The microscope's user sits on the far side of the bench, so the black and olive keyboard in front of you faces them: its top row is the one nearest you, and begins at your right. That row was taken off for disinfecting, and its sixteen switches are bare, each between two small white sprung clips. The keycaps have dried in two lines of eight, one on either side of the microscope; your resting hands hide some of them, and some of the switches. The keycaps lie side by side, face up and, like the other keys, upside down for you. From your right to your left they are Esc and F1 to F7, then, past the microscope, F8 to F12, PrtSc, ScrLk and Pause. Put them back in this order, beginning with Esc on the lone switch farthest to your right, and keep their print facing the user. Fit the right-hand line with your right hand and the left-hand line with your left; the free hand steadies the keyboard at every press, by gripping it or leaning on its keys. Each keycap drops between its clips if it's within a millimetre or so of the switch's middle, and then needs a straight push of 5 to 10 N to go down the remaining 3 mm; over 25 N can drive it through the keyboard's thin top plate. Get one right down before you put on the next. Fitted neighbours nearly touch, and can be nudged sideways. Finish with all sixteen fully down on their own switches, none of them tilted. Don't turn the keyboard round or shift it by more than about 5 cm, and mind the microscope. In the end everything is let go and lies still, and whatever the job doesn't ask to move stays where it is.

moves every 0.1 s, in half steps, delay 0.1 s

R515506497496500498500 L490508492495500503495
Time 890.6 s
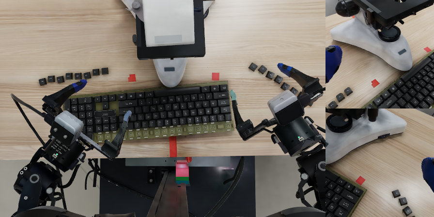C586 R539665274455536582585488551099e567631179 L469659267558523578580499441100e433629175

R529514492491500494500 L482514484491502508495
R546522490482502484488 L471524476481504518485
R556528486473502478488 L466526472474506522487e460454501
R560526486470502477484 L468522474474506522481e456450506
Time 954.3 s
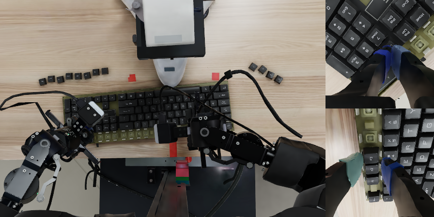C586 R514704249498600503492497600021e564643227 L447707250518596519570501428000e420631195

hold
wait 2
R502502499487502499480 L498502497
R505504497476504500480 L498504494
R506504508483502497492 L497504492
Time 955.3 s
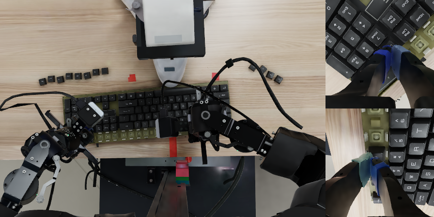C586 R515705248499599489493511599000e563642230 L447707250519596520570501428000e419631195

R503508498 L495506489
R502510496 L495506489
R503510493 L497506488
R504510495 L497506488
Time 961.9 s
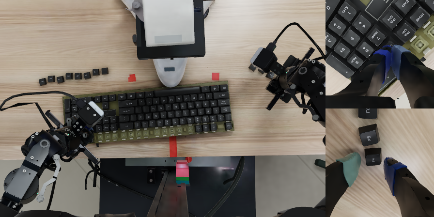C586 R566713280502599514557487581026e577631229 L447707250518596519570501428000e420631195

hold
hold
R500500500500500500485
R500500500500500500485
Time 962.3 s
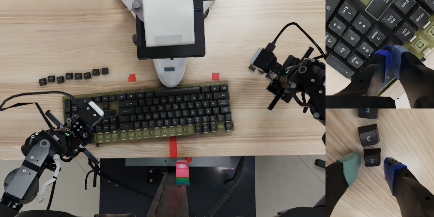C586 R566713280502599514556488582023e577631229 L447707250518596519570501428000e420631195

R500500500500500500491
hold
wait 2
R500486500500500500506
R500470500
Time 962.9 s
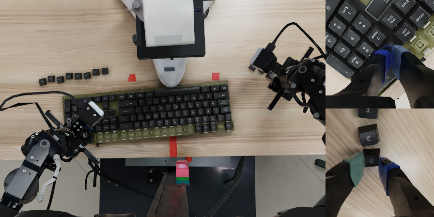C586 R566713280502599514556488582015e577630229 L447707250518596519570501428000e420631195

R488452493503496501500
R481442486503494501500
R459456472504488502500
R447474461504482502500
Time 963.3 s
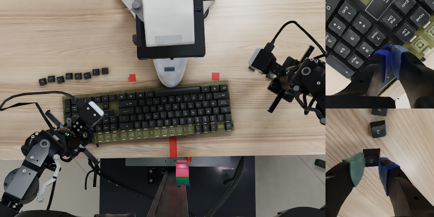C586 R563704278502599514553487584015e581627227 L447707250518596519570501428000e420631195

R447486458502482503500
R447490458502482503500
R447496454501480502500
R442498450501480502500
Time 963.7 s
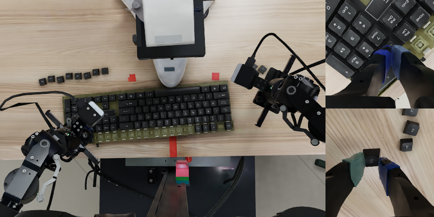C586 R552701271497598517543486589015e583626224 L447707250518596519570501428000e420631195

R440498454501482502500
R435498457502480503500
R430500458502480506500
R429500459501480504500
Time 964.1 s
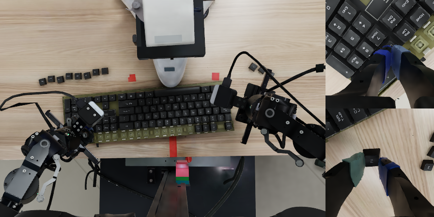C586 R541701263494598519530484594015e582628222 L447707250518596519570501428000e420631195

R430500461502480503500
R428500465503480505500
R429500464501482504500
R430500465501482504500
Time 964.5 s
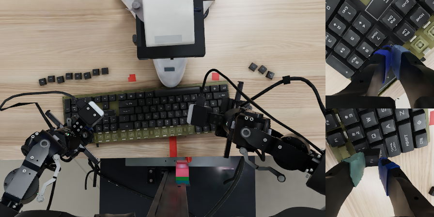C586 R527701257490598520517482597015e578633222 L447707250518596519570501428000e420631195

R435500469501482504500
R460500477499490503500
R468500481e476524482
R470500481e474526479
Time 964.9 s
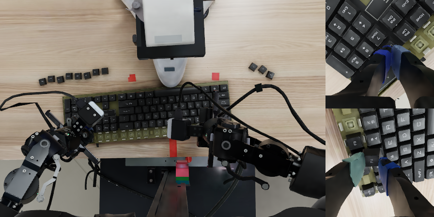C586 R517701252487597519508482598015e573637223 L447707250518596519570501428000e420631195

R465500480
R476500490500500500500
R480500492
R484500491
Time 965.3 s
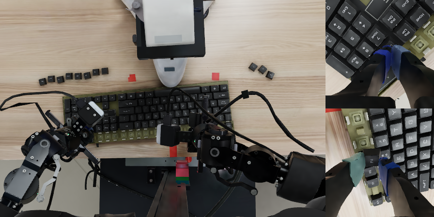C586 R511701250486597520508481598015e569641221 L447707250518596519570501428000e420631195

R493502493
R498510494495496496500e490508492
R501514494488490493500e484510498
R503514498486490493500
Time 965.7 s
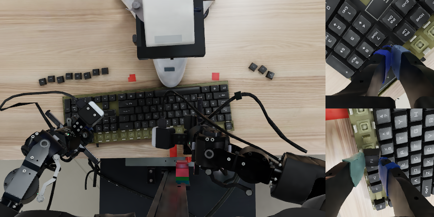C586 R509702248486598517504484599015e567643221 L447707250518596519570501428000e420631195

R504512502488492493500
R503506508495496496500
R503502505
hold
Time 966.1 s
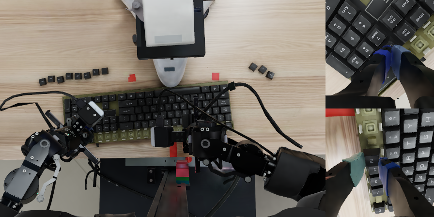C586 R509704248489599509498490600015e564644222 L447707250518596519570501428000e420631195

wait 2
R500504500498498497500
R499506498494496495500
R497506499494496495500
R498506501495496496500
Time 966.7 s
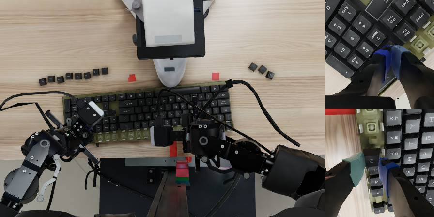C586 R510705248491599507497493600015e563644223 L447707250518596519570501428000e420631195

R500506500 L498502497
R500504500496498498500 L498504494
R499504498 L497504492
R498502501497496499500 L496506491
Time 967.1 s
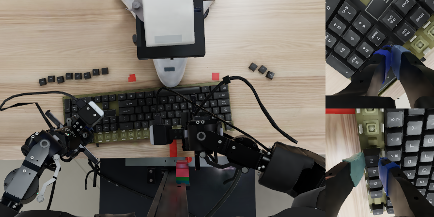C586 R510706248493600504495496600015e562645224 L447707250519596519570501428000e420631195

R498504501 L495506489
R498504501 L497506488
R497504499 L497506488
R497504499 L497506488
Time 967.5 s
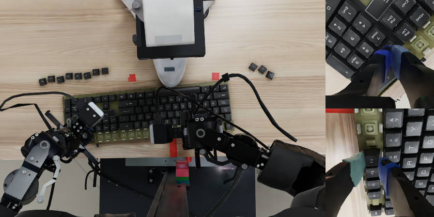C586 R510706248493600503494497600015e562645225 L447707250519596520570501428000e419631195

R496502498500498500514 L497506488
R499500498500498500505 L495506489
L497506488
L497506488
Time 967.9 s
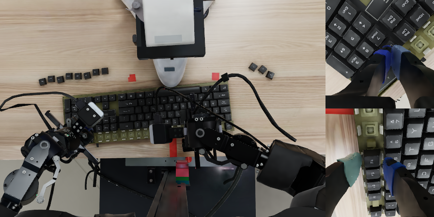C586 R510707248493600503494497600023e562645225 L447707250519596520570501428000e419631195

L495506489
L495506489
L495506489
R500496500 L496506491
R500492500 L498504494
R501488502 L498502497
R499484503 L500500500
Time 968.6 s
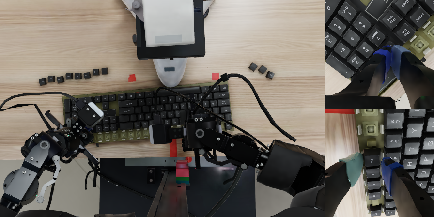C586 R510706248493600503493497600021e562645225 L447707250519596520570501428000e419631195

R499488503
R502494503
R502498503e504496509
R504498502e504496509
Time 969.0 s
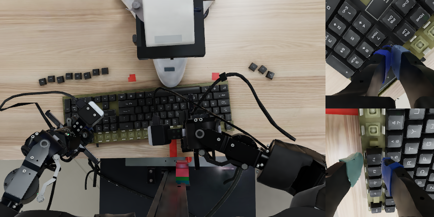C586 R509704248493600502492497600021e562644225 L447707250518596519570501429000e420631195

R504500502
hold
hold
hold
R504502499487504495480 L498502497
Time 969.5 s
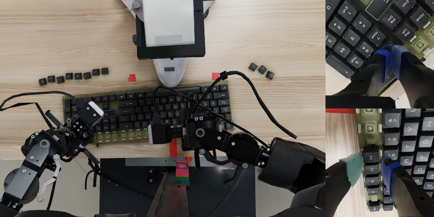C586 R509704248493600503492497600021e562644227 L447707250518596519570501429000e420631195

R503504498476506490480 L498504494
R500504507484502491492 L497504492
R496502508493496497500 L496506491
R499504503495494496500e494492523 L495506489
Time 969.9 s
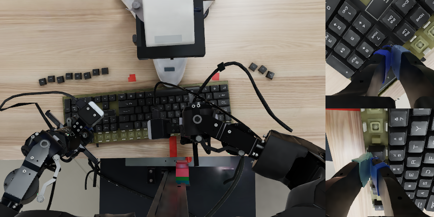C586 R510705247498600490494509599000e559644230 L447707250519596519570501428000e420631195

R498504504495494496500e494492526 L497506488
R498506501 L497506488
R499508498 L495506489
R501510494 L497506488
